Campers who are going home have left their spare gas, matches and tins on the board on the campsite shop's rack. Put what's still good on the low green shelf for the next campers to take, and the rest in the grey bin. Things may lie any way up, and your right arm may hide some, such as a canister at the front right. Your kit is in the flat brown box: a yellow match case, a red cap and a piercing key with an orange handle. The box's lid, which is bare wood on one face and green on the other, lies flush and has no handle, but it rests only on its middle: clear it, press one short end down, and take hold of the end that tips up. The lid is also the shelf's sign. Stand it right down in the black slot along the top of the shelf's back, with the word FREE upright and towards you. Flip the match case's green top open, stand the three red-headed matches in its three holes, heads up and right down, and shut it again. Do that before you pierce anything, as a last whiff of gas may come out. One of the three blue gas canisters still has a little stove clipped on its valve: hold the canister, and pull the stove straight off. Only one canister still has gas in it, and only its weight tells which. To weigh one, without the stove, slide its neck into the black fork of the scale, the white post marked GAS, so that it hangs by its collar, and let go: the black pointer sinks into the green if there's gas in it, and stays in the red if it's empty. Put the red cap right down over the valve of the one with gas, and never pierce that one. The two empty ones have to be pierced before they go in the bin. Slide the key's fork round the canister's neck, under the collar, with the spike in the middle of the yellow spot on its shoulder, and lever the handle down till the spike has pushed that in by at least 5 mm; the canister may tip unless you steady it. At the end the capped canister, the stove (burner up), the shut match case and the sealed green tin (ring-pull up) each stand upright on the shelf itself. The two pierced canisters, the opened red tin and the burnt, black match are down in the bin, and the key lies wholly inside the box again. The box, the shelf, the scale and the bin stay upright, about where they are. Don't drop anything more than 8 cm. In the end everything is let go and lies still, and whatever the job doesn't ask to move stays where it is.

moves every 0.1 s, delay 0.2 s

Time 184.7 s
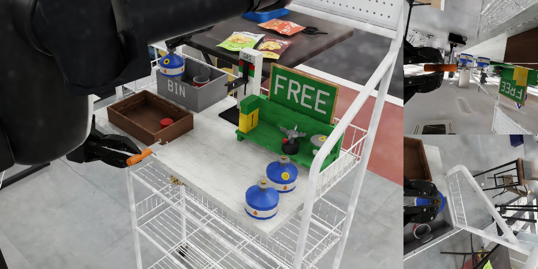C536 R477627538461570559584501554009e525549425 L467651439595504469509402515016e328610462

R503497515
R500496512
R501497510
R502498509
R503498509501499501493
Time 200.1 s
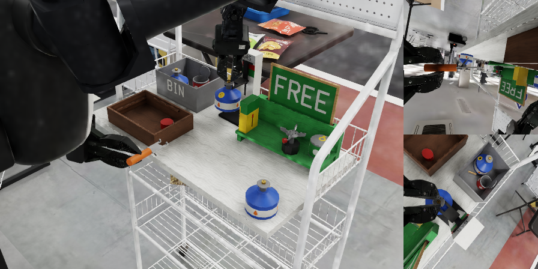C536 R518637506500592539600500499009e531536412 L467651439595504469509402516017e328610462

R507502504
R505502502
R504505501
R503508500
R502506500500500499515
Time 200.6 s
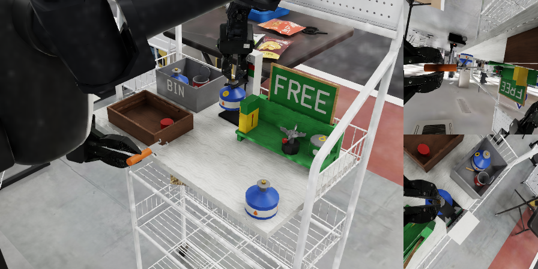C536 R520638509501592539600500498009e530536414 L467651439595504469509402516017e328610462

R501502500500500499515
R501501499500500500513
R501502498500500500506
R501502498
R501502498
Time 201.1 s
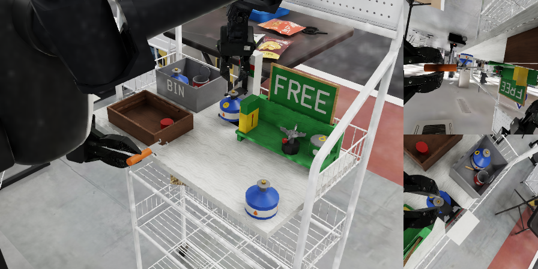C536 R521639509501592540600500498022e530537414 L467651439595504469509402516017e328610462

R501502498
R501501499
R500501499
hold
hold
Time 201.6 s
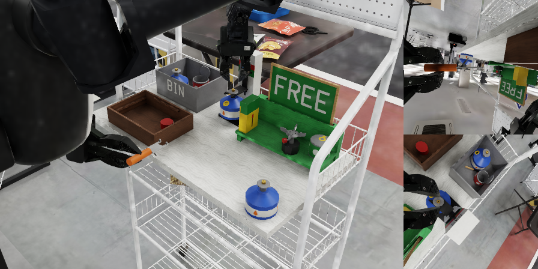C536 R521639509501592540600500498023e530537414 L467651439595504469509402516017e328610462

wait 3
R500506500
R500512500
R499514500
R499513502
R500509502
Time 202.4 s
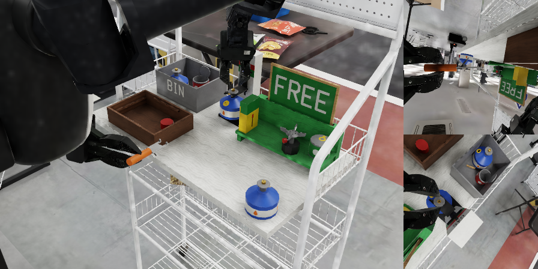C536 R521643509501592540600500498023e530539414 L467651439595504469509402516017e328610462

R500506501
R500502502500500500489
R500501502500500500489
R500500502500500500480
R500500501500500500485
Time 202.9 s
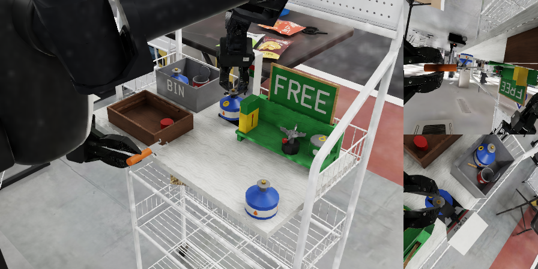C536 R521646509501592540600500498018e530541415 L467651439595504469509402516017e328610462

R500499501500500500493
R500499501500500500493
R500499501500500500493
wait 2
R500492501
R500484501
R500479501
R500479501
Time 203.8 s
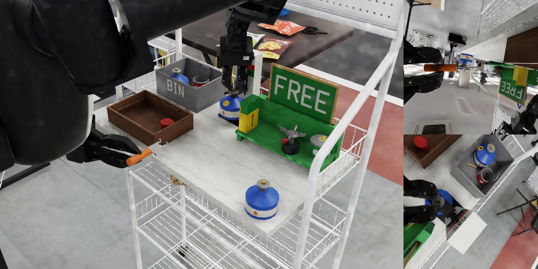C536 R521645509501592539600500498009e530540415 L467651439595504469509402516017e328610462

R498487499
R496495497
R491498492
R487497489
R481500480
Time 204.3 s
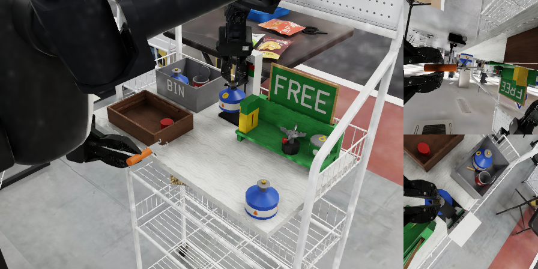C536 R520639508502592539600499498009e530537413 L467651439595504469509402516017e328610462

R478501475501498500492
R480501477
R483501476500497500492
R486501473501497500492
R485503469501497500492
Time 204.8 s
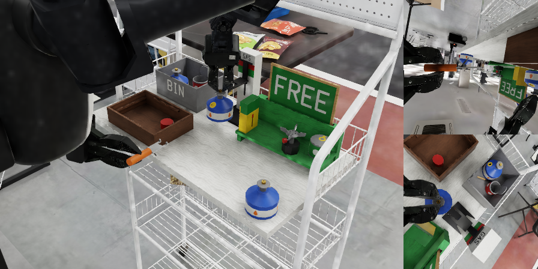C536 R511640497500592539600500500009e534537405 L467651439595504469509402516017e328610462

R492500467500496500492
R499495466500494500493
R504494475501495499493
R510490480501495500492
R518485480501494500492
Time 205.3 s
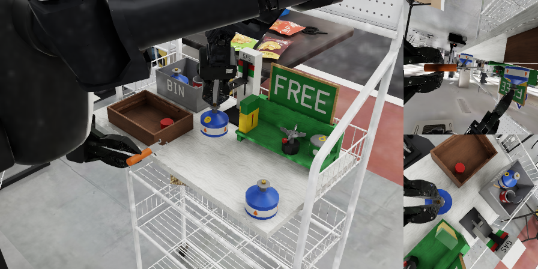C536 R508641480498592539600499507009e537537391 L467651439595504469509402516017e328610462

R526481480501495499492
R514488489
R515488490501497499493
R520485484501495500492
R528482482501495499492
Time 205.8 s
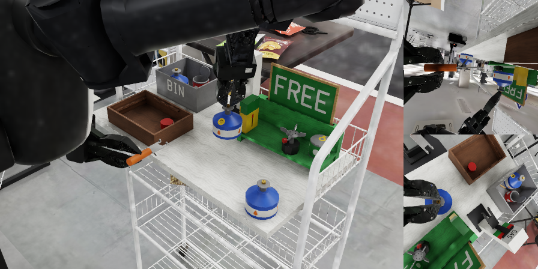C536 R516635470494592538599500516009e538536377 L467651439595504469509402516017e328610462

R516488491501497499492
R519489500501497499492
R528488503500494500492
R528489504501497499492
R522494514501499499492
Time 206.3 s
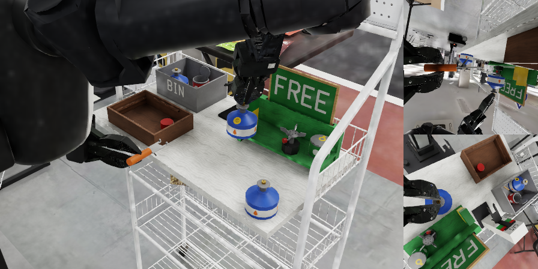C536 R526630465490592537597500525009e537536370 L467651439595504469509402516017e328610462

R522498523501498500492
R527498527501497499493
R524507524
R520515522501499500492
R514513514
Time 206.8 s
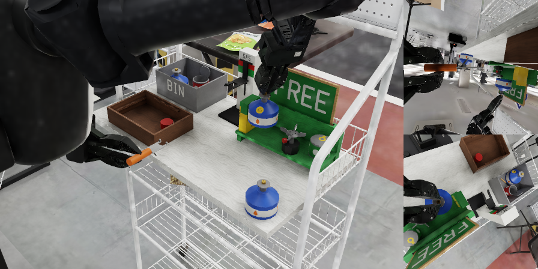C536 R538628474489592537595499530009e537534376 L467651439595504469509402516017e328610462

R508514507
R503515505
R502517502
R502513502
R502509502
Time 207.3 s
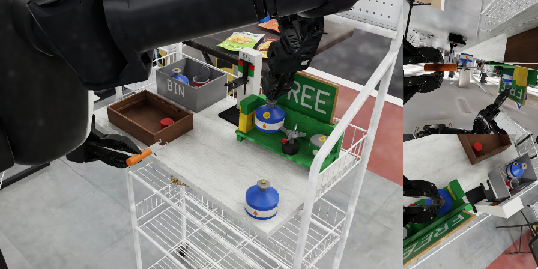C536 R542636479488592538595500531009e538537383 L467651439595504469509402516017e328610462

R502505502500499499492
R502505502
R501505502
R501507501
R501506502
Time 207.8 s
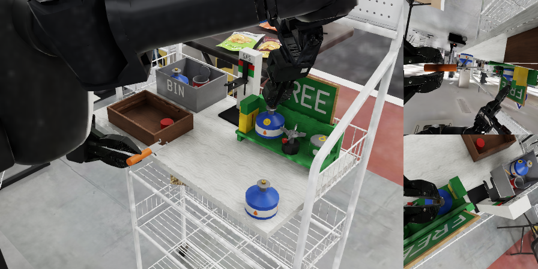C536 R543641479488592537595500532009e538539385 L467651439595504469509402516017e328610462

R501504502
R501501502
R502499502
R501499502
R501499502
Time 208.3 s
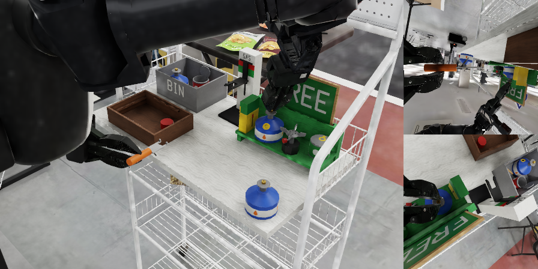C536 R543644479488592537595500532009e538540385 L467651439595504469509402516017e328609461

R501499502
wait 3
R501500501501500500492 L496501488499498501490
R502501500502500501492 L492501476499496502490
R501501499501500501514 L492500475498497501490
R500501499500500500510 L495499484498498500490
R499492491500503500513 L498500495
R499485482500506500508 L499500497
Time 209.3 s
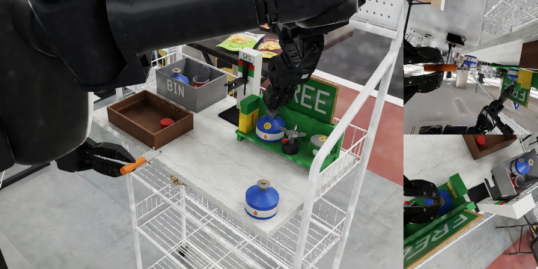C536 R544643480488591539595499532013e538541384 L464652432596505473510402517017e325608456

R497489476500511500505
R492496473500514501500
R489502469499516501500
R490503470499517501500
R488503470499517501500
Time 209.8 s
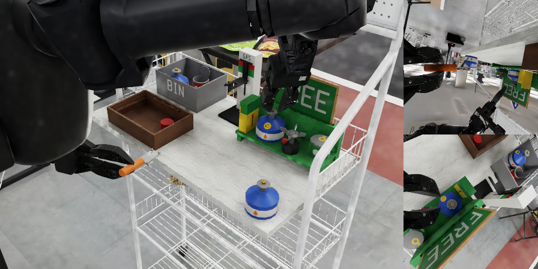C536 R543639470496591541599499513023e538541372 L464652431596505473510402517017e325607455

R489503469500517501500
R488504469500517501500
R488505469499517501500
R488504470500517501500
R488504471500517501500
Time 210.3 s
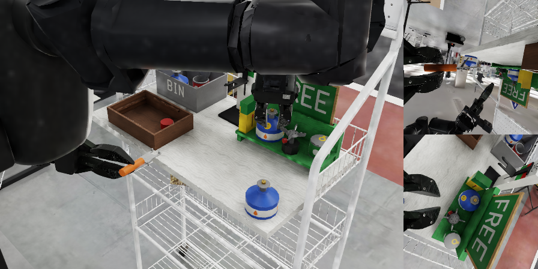C536 R540641454510591540598499478023e535547356 L464652431596505473510402518017e325607455

R487505470500517501500
R487504471500517501500
R486505470500518502500
R486505470500517502500
R486506471499516502500
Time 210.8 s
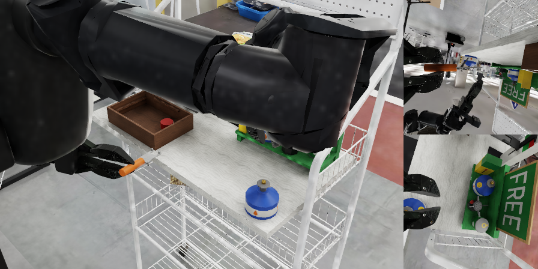C536 R537642439523591534585499447023e527555339 L464652431596505473510402518017e325607455

R487505476500514502500
R489504482500510501500
R491503485500508501500
R492503487500507501500
R493503489500506501500
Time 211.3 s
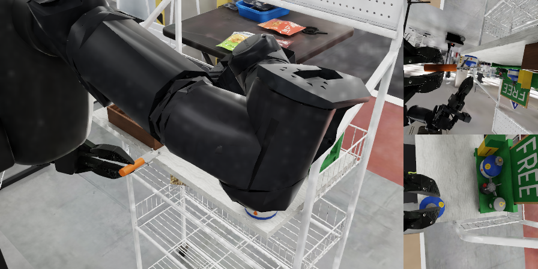C536 R533643426530591527568500427023e518562328 L464652431596505473510402518017e325607455

R494502491500505501500
R495502492500504501500
R495502495
R495502495499503501500
R495502493499504500500
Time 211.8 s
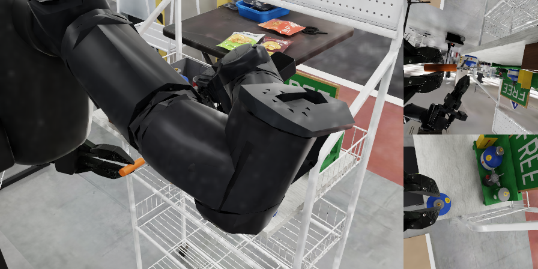C536 R532644422532592525560500420023e513565324 L464652431596505473510402518017e325607455

R494503493500503501500
R495502496
R497501498
R497501499
R496501499
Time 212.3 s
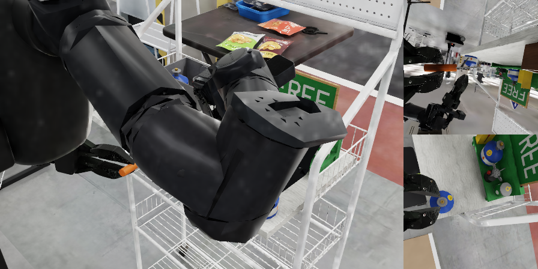C536 R531644419533592522556500417023e511566322 L464652431596505473510402518017e325607455

R496501500
R497502500
R498501499
hold
hold
hold
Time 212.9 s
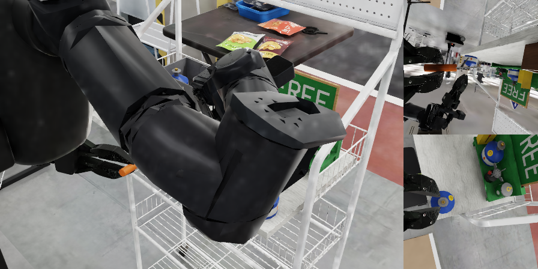C536 R530644419533592522556500417023e511566322 L464652431596505473510402518017e325607455

hold
R504512503
R508523505
R507520502
R504512500
R503505501499501500490
R503502500499501500490
R502501500500500500480
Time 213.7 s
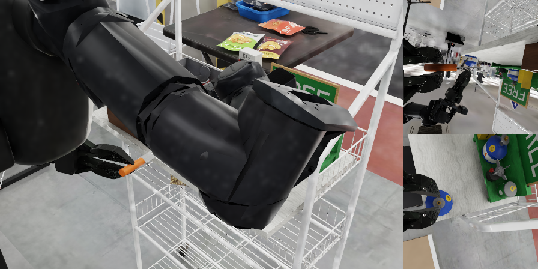C536 R532651421532592522556500417022e515565325 L464652431596505473510402518017e325607455

R501501499500500500484
R500501499500500500491
R500501499500500500493
R500501499500500500493
R500501499500500500493
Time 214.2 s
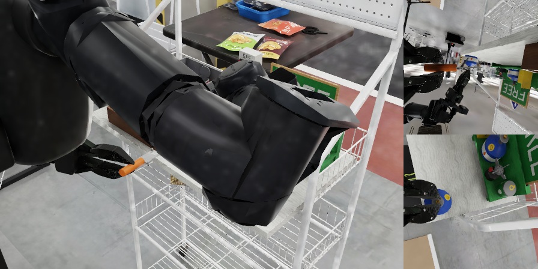C536 R533651421533592522556500417009e516564326 L464652431596505473510402518017e325607455

R494494505500496500493
R488487511500492500493
R483487521500486500493
R481490526501483499493
R478494527501481499493
R477495527501481499493
R477495527500481499493
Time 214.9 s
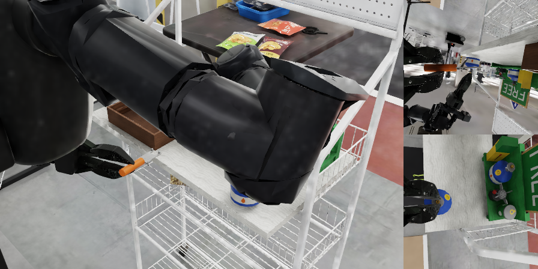C536 R524648429526592528572500431009e521561332 L464652431596505473510402518017e325607455

R477496527500481499493
R477496527501481499493
R479496527501481499493
R479496527500481499493
R479496528501481499493
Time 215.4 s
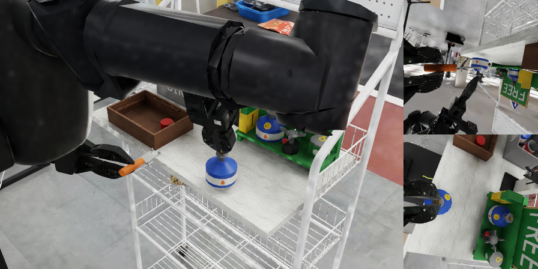C536 R510647442515592536592501461009e532553348 L464652431596505473510402518017e325607455

R478496528501481499493
R478497527500482499493
R478496527501482499493
R479496527501481499493
R479497526500481499493e499482542
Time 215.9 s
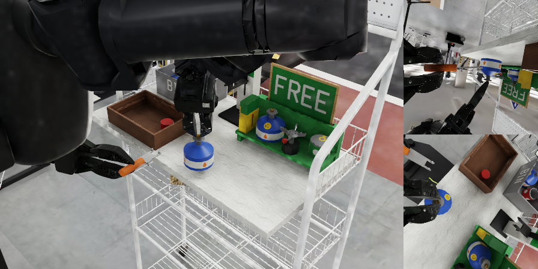C536 R497645455501592539600501495009e538544370 L464652431596505473510402518017e325607455

R481497526501482499493e497483540
R488497521501482499493
R492497515501481499493
R498498510501481499493
R500499506501482499493
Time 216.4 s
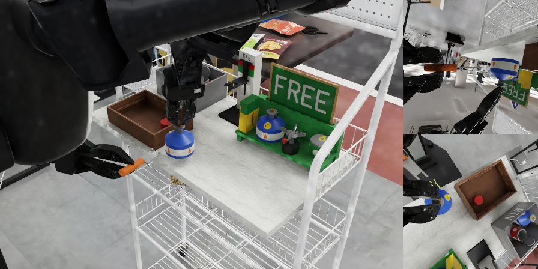C536 R486645465487592537595501530009e538537388 L464652431596505473510402518017e325607455

R502499505501483499493
R501498504501482500493
R502498505501482499493
R501499504501482499493
R500500503501481500493
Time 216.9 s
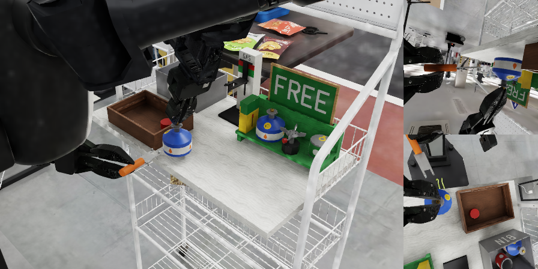C536 R485645467475592530579501561009e537535391 L464652431596505473510402518017e325607455

R501500503501482500493
R501500504501482499493
R500499504501482499493
R500499504501482500493
R501500504500482500493
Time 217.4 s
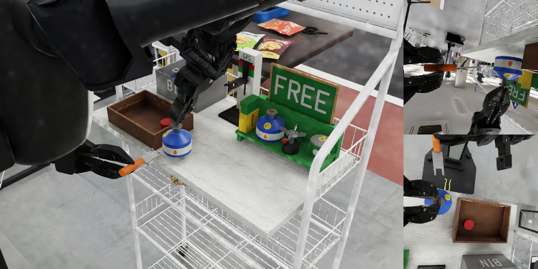C536 R484646467467592520553500585009e536534394 L464652431596505473510402518017e325607455

R501501503500482500493
R500501503501481500493
R501501502501482500493
R500501502500482500493
R500501503500482500493
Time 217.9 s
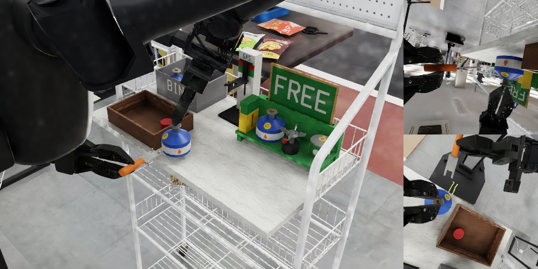C536 R484646467461592508520500598009e535534399 L464652431596505473510402518017e325607455

R500501503501482500493
R501501503501482500493
R501501502500481500493
R501501503500481500493
R500501504501482500493
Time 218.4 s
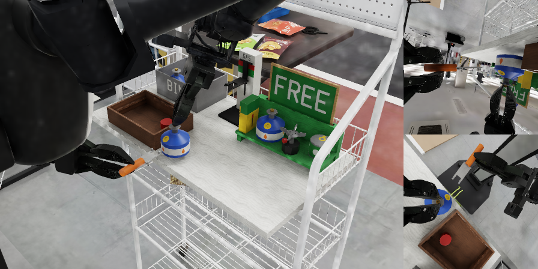C536 R484647467461592494486500599009e533536406 L464652431596505473510402518017e325607455

R500502504501483500493
R500503503501483500493
R500506503501487500493
R500509503500491500493
R501508502500495500493 L506500510
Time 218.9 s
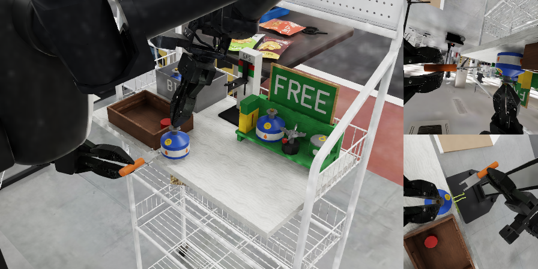C536 R483649468465592482455500589009e530539414 L464652431596505473510402518017e325608455

R500504502e501507501 L511500518
R500502502 L512499521
R500502502 L508499514
L507500511
L506500510
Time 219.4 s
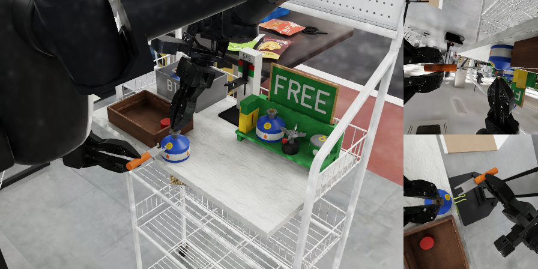C536 R483651468466592480449500586009e530543417 L467651437596505474510402518017e327609457

L506500510500500500490
L505500508
L504500508
L504500507
L504500507
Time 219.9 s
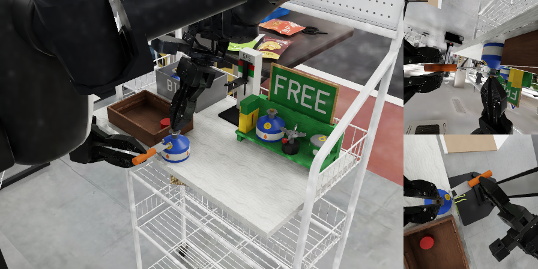C536 R483651468466592480449500586009e530543417 L470652441596505474510402518017e329611459

L504499506
L502500504
hold
hold
hold
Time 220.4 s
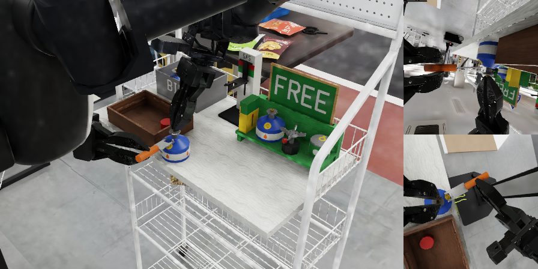C536 R483651468466592480449500586009e530543417 L471652443596505474510402518017e330612461

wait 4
L501499504500501501490
L502499507500502501490
L503498508
L503499507
L504500507499501501490
L503500506
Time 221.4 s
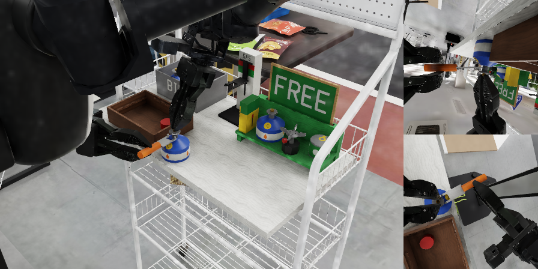C536 R483651468466592480449500586009e530543417 L472651446596506472511402518017e331612463

L504498507498500502490
L504497506496500503490
L503495506497500501490
L502499504501500499490
L502503502504500498490
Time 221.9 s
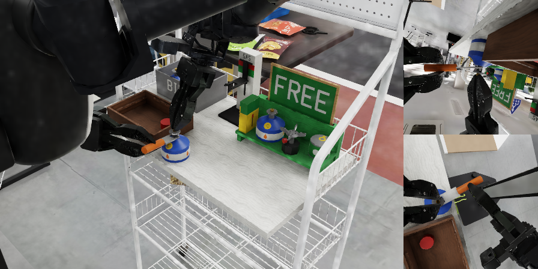C536 R483651468466592480449500586009e530543417 L474650449595507471514404523017e332613465

L501506501508500496490
L500508499510500494490
L500507499508500495490
L500507500508500495490
L501507501509500495490
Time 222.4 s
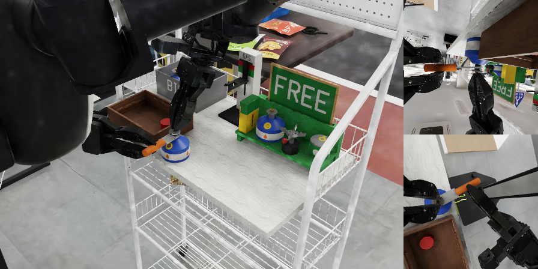C536 R483651468466592480449500586009e530543417 L474652449596504471508401512017e333614465

L501507501508500495490
L501507501508499495490
L502507501508499496490
L501507501508499496490
L501504501505500497490
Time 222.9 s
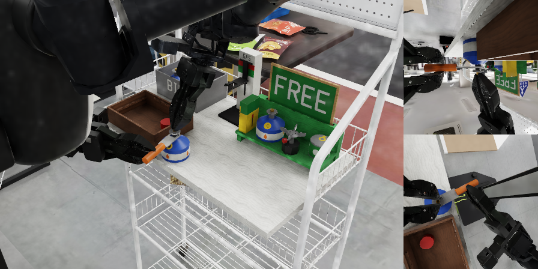C536 R483651468466592480449500586009e530543417 L474656449596500472499400497017e335615464

L501501501
L501501502
hold
hold
hold
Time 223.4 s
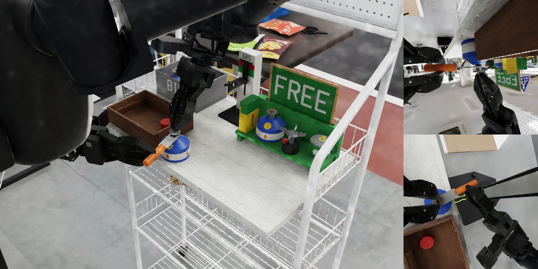C536 R483651468466592480449500586009e530543417 L474657449596498471496400492017e336616464

hold
L501495501494500504490
L501489502487500507490
L499485502485500508490
L498485500484500509490
L498486498486500507490
L497489496489501505490
L493497490497501501490
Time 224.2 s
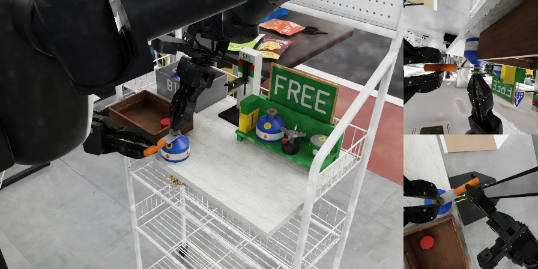C536 R483651468466592480449500586009e530543417 L474652450596504471509402515017e334614465

L491503485504500498490
R502486500500502499493 L486502475503500498490
R504471500500504499493 L482498470
R503471501 L485498474500501499490
R505471502501506500493 L492500487
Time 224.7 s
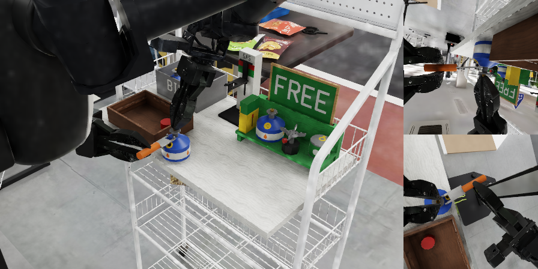C536 R484649468466592480451501587009e530541415 L470651444596504471509402516017e331612462

R508467500500510501493 L498499496e498499493
R510468502501509500493 L499499498e499500494
R508472510501512500493 L499499498
R509472518501516500493 L499500498
R508481514501510500493 L499500498
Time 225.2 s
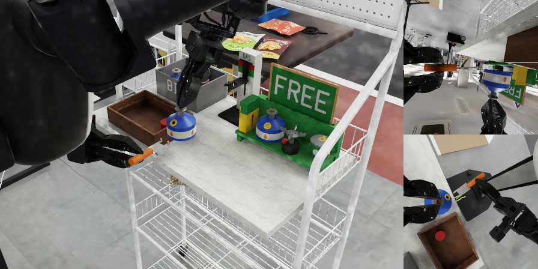C536 R488634469463592486465500594009e532533407 L468651439596504471509402516016e328610459

R505491520501508500493 L499500498
R504495531500511500493
R505495535501511500493
R504497535501511500493 L499499504504503500490
R505499537500512500493 L499499509508507499490
